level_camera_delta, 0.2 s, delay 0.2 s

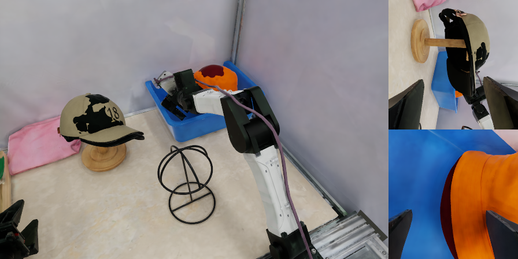R -34 638 809, -24 53 82, 62 -56 54, 88. L -407 573 295, -34 15 93, -5 -99 14, 69. Camera 736, 0 70 71, 100 1 0

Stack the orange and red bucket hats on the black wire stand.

R512494512505504500502 L500500500500500500501
